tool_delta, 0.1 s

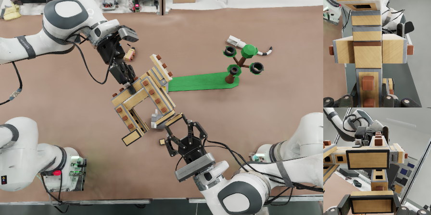R 40 626 181, -49 -7 87, 80 -44 41, 63. L -100 576 276, 49 37 -79, -18 -84 -51, 31. Camera 1032, -1 94 35, 100 1 0

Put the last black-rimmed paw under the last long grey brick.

R499496506501501501460 L500500500500500500469
